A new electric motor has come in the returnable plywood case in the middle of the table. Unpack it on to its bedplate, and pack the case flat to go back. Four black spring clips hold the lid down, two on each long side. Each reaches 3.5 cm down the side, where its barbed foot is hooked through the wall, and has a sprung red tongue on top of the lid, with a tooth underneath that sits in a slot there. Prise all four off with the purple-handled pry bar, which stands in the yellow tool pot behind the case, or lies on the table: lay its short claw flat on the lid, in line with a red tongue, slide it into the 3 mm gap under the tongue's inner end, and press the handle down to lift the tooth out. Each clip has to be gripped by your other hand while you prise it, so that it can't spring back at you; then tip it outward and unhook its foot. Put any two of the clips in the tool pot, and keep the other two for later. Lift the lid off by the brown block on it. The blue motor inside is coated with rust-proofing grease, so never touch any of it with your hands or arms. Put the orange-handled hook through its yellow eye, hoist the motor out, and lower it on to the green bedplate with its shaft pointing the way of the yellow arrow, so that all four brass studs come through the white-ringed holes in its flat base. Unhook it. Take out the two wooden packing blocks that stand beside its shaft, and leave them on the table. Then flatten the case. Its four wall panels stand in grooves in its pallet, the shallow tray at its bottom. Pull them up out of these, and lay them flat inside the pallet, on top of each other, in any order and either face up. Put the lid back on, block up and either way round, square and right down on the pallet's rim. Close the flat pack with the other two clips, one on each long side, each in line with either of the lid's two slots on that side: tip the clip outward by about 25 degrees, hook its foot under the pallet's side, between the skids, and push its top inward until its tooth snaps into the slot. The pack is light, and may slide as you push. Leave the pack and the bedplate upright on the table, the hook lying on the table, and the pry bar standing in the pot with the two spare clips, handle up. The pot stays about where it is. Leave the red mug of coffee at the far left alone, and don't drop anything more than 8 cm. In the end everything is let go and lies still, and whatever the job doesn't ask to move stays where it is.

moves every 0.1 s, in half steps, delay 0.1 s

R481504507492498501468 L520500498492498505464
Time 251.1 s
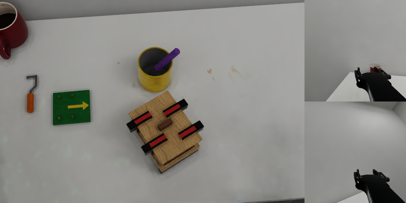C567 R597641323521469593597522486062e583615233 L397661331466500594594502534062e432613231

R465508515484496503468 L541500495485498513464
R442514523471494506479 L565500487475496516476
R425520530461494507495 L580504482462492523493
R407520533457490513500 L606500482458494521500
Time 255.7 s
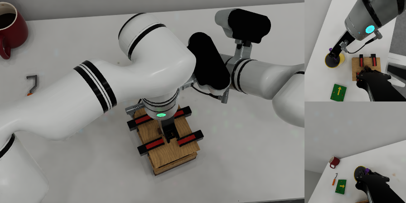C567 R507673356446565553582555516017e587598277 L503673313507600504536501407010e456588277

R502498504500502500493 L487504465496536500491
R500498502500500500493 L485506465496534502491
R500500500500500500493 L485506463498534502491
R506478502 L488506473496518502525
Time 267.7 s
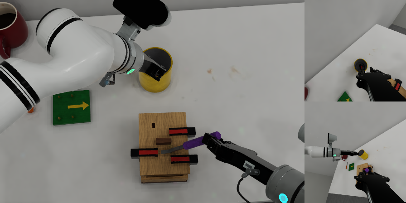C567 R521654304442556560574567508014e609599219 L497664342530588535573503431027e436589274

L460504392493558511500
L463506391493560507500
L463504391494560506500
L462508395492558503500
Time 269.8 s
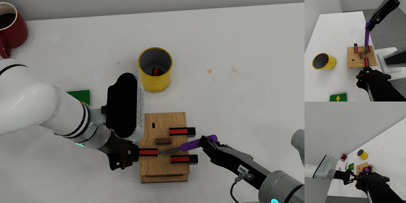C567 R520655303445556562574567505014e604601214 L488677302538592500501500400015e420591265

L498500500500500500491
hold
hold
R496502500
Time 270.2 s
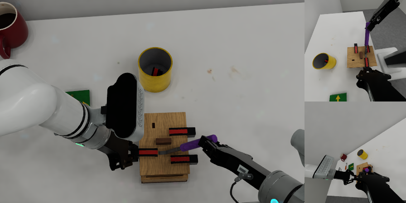C567 R520655303445556562574567505014e604601214 L488677302538592500501500400015e420591265

R492502499
R490502499500500502490
R490504499
R500510498499500512490
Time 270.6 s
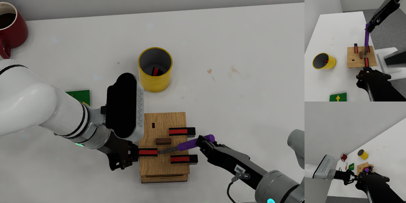C567 R519656303445556562574567505014e604601214 L488677302538592500501500400015e420591265

R508514499498500520490
R514518497498500524490
R514518497500500526490
R512520497500498526490
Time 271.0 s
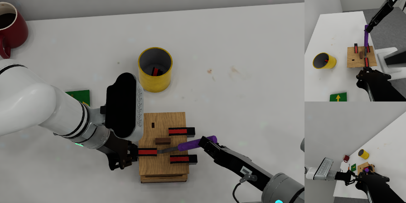C567 R521659303437546563562578505014e608599217 L488677303538592501501500400015e420591265

R510518497500498526490
R510520497500498524490
R508520497500498524490
R506520498500498524490
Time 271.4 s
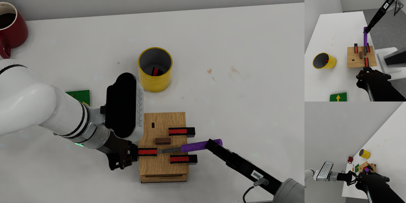C567 R524663303429533562546589505014e610599224 L488677303538592501501500400016e420591265

R506520498498500524490
R504520498498500524490
R502520498500498524490
R502514500501498516490
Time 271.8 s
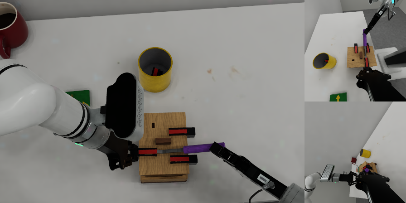C567 R525667303425521562529595504014e607603229 L488677303538592501501500400016e420591265

R500506500501500508490e482514503
Re490506495
hold
hold
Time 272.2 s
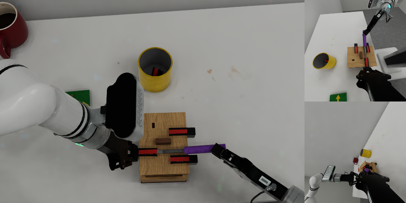C567 R526667303424518562526596505014e603606231 L488677303538592500501500400016e420591264

hold
L498504500501500488490
L496508500500500476490
L494508500498496470490
L494508500499496468490
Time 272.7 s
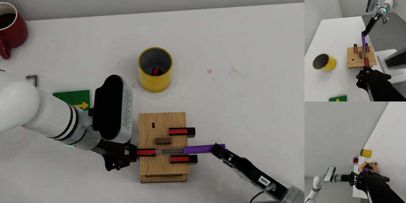C567 R525667303424518562526596505014e603606231 L488678303548588500499501400016e418593261

L494510500499496468490
R500502500 L496512500498494470490
L496514498498496470490
L496514498498496470490
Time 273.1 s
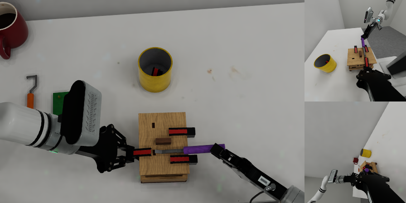C567 R525667303424517562526596505014e603606231 L487680303569573502500503400016e418598255

L496512498495496482490
L496508498496498496490
L490506499
L486506499
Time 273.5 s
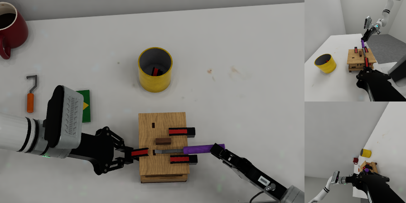C567 R525667303424517562526596505014e603606231 L487680302575566502501501400016e421600255

L480506500
L474504500
L468500501
L466494501
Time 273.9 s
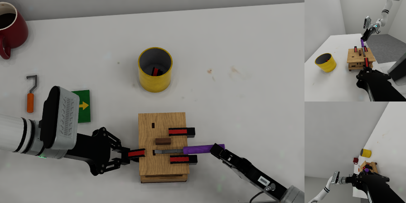C567 R525667303424517562526596505014e603606231 L483680302575566501501501400016e420600255

L476494502
L492494505
L500496504
L500496504
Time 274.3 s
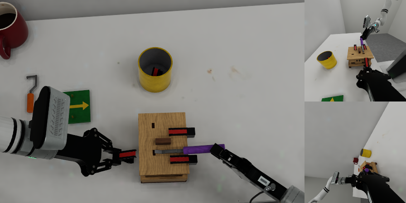C567 R525668303424517562526596505014e603606231 L481680302574567501501500400016e419599255

L500496506
L498498506
L498498504
hold
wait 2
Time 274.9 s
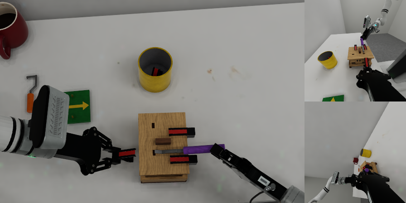C567 R525668303424517562526596505014e604606231 L480680302574567501501501400016e419599255

hold
R500480500 L480498498
R500460500 L460496497
R500424500505498492490 L438500497507496519490
R500406502507498487490 L430502494515494533490
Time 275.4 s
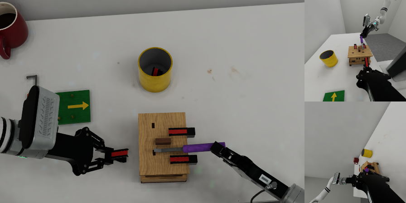C567 R525661303424520562529596505014e607602227 L474679302571570503503501400016e415597252

R492430503521496462490 L432504493523494544490
R484468505533496436490e495482431 L436510493522490552490
R474480504534490430490e481500442 L448502498522492554490
R471480508534486430490 L446502498518492554490e487492483
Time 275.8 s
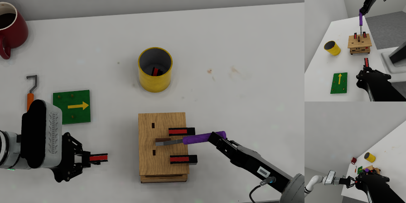C567 R522652304430533563558579522014e612596220 L463681300546587515507514401016e405594242

R471476512536478429490 L448500500512492555490e511510507
R465474509534474430490 L452504492504490554490
R467478513534464430490 L460500497498492552490
R471484516530458432490 L462500499492492552490
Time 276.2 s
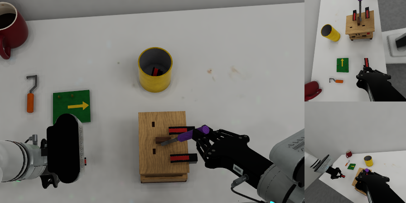C567 R514647305442553562580526553014e610598230 L449682298502598521510521403015e409595247

R477486516531448436490 L464500499484494551490
R478486518533440440490 L466500497480496551490
R478484518534434447490 L468498497478498550490
R476482518534430455490 L468500495474498548490
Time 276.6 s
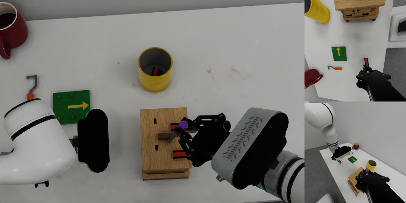C567 R508645306442565550552482584014e609590262 L440682297465593507509511401015e425596262

R474480518535428465490e490360626 L478512496477500538490
R472476522536426471490e480352601 L486526497483502531490
R476478518532436478490 L498534498491502515490
R481478517525452488490 L508532501
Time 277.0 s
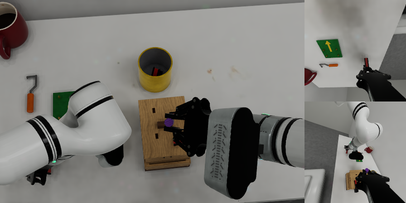C567 R503642309436569534499454589014e606569284 L435686296445583495508499400015e441596269

R488490501512474495490 L506518500500502500514
R492492499504492500490 L504506500500502500513
R496498494e496490504 L502502502500502498510e498494506
R496496494e496490504
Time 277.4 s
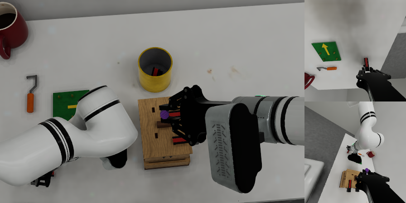C567 R502642310434569531489450586014e604561287 L435688296445583495508499400027e444597269

R494496496 L500500504
R494496494
R496500494
R498498496
